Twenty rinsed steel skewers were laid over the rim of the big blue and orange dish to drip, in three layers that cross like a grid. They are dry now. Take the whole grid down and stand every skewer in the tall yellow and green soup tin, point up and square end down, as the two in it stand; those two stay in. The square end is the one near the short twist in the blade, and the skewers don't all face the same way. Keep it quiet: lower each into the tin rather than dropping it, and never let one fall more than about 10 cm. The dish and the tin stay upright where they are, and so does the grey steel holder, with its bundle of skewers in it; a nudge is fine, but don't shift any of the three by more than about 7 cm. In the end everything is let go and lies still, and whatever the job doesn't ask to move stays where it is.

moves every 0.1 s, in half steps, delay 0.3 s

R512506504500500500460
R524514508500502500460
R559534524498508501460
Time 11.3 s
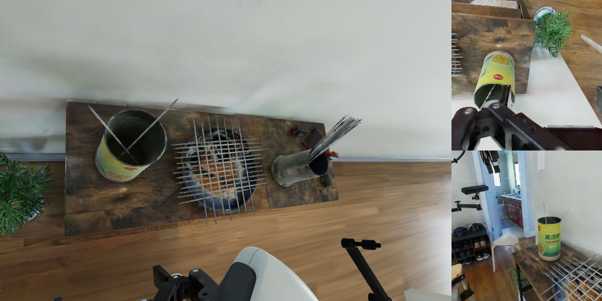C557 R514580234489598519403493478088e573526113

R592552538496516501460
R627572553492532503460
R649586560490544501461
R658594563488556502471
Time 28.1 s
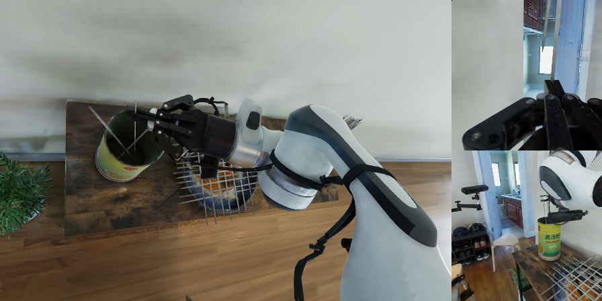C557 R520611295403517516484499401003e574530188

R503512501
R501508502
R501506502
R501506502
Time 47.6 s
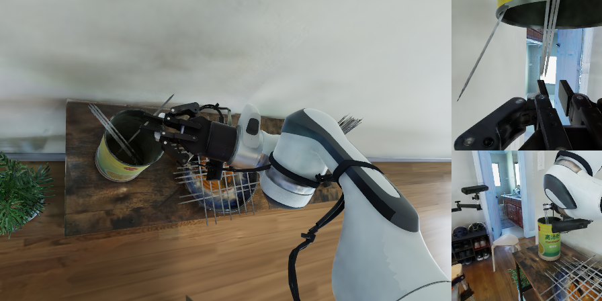C557 R528620295404524516483500401019e574532190

R596550453505490424500
R592562461503490425500
R587574471501490425500
R586582478501490425500
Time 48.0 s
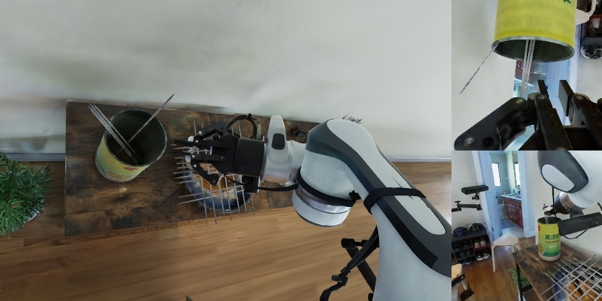C557 R545624286415551513490509401019e574527181

R580590486499488426500
R576592494499486426500
R568596501499486426500
R562602512499486426500
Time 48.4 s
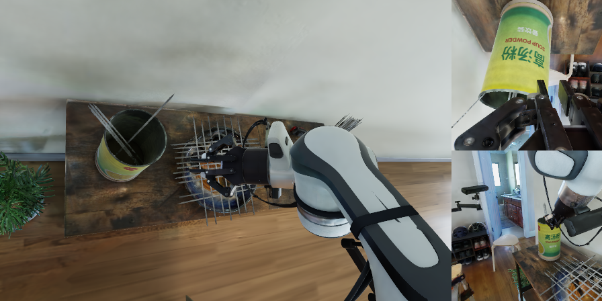C557 R559636281439579508502511401019e572524176

R548608521498484429500
R538614529497484431500
R522610537498490448500
R509606543500494464500
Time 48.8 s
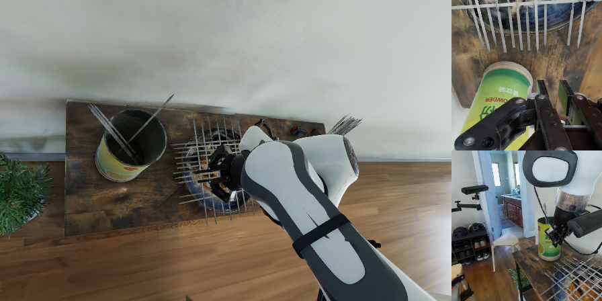C557 R569650278470595502515507401019e570525178

R503580545503498480500
R503556545504500488500
R505532545506502492500
R504518541506502492500
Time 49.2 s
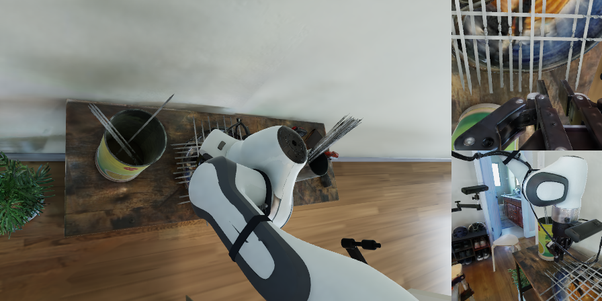C557 R572665278493600497522499403019e567529186

R503510537506502494500
R499508534506502494500
R499504532506502494500
R499502532506502494500
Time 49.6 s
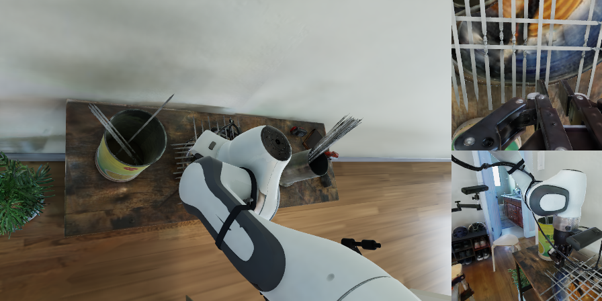C557 R572673280496600496523497403019e566533192

R499502532506502494500
R498500530506502494500
R498500530506502494500
R499502526505502496500
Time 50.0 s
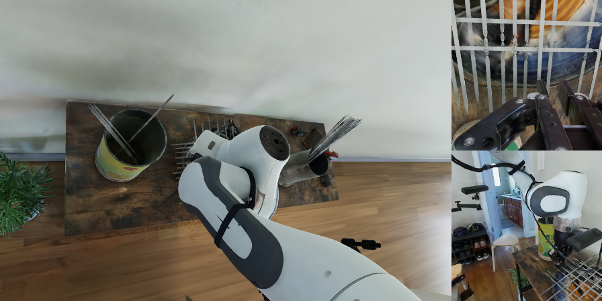C557 R572673280496600496523497403019e566533192

R500502517
R501502510
R503502503
hold
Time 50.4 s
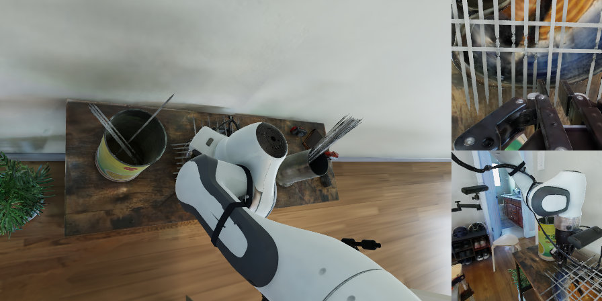C557 R572673283498600499523499403019e566534193

hold
hold
R499498496
R499498496
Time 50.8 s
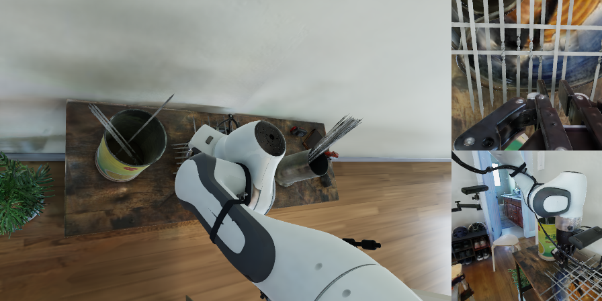C557 R572674284499600499522499403019e566535194

R499498496
R499498496
R499498496
R499498496
R499498496
R499498496
R499498496
R499498496
R499498496
R499498496
R499498496
R499504496
R497508499
R497512499
R497516499
R498516501
R498516501
R497514503
R498512505
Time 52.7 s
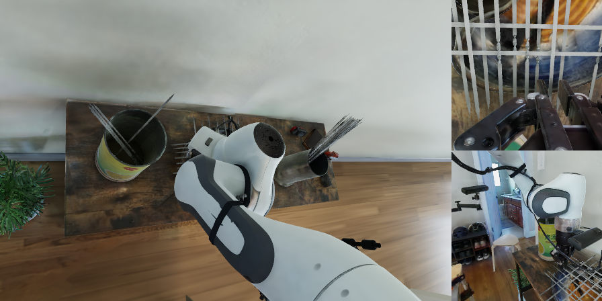C557 R572675283499600499522499402019e566535194

R498510507
R498510507
R498510507
R498510507
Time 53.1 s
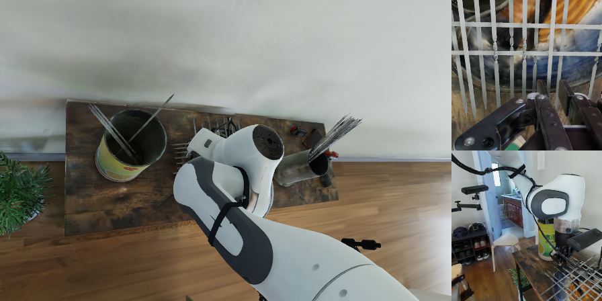C557 R572675283499600499522499403019e566535194

R500506506
R500502506
R500498506
R500498506
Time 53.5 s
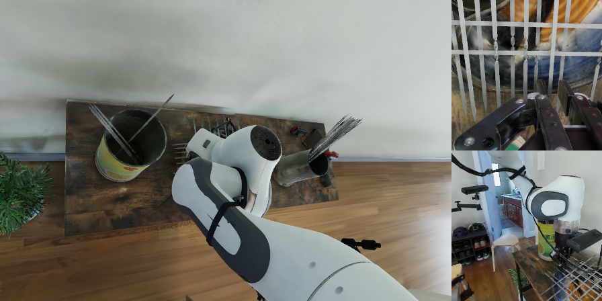C557 R572676283499600499522499403019e565535195

R499498504
hold
hold
hold
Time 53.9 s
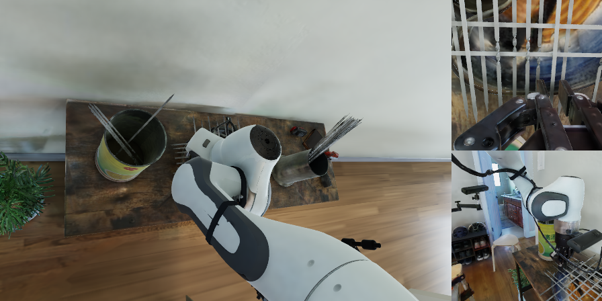C557 R572676284499600500522500403019e565535195

hold
hold
hold
R501498497500498500481
